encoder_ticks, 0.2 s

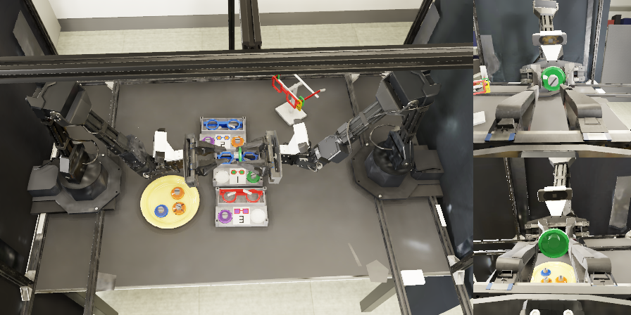R joints 11 8 49 11 -67 -4, -50 -5 230, 0 98 20, 100 1 -5, 40. L joints -13 4 57 -14 -76 7, -45 46 229, 2 -97 24, -100 -2 0, 29. Camera -628 38 1175, 52 -3 -86, -5 -100 0
2174,2143,2605,2175,1282,2006,40,1895,2092,2700,1891,1188,2127,29

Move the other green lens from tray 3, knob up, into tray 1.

2177,2174,2598,2188,1216,1969,0,1895,2092,2700,1892,1189,2127,28
